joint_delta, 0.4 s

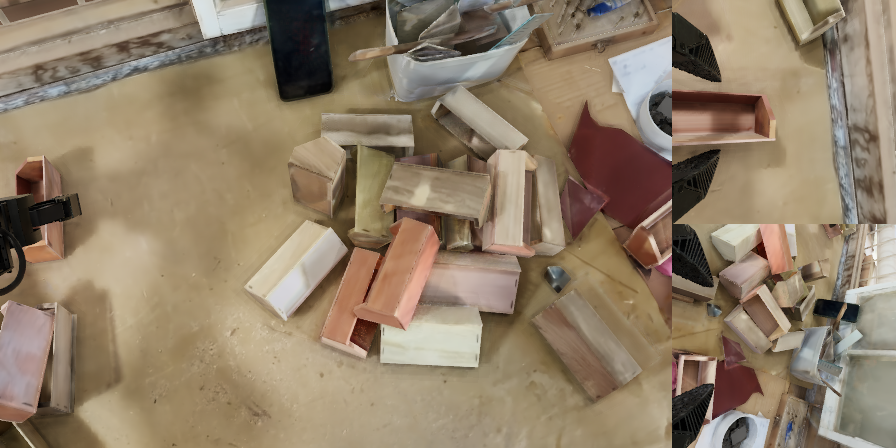R joints 23 -24 -70 -151 5 74 97, 266 -436 200, 73 34 -59, 41 -91 -1, 95. L joints -67 43 -53 -73 94 66 33, 628 273 26, 50 -8 -86, -15 -99 0, 71. Camera 153 17 944, 33 -11 -94, -31 -95 0

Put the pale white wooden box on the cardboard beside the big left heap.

L500532533443602531598523
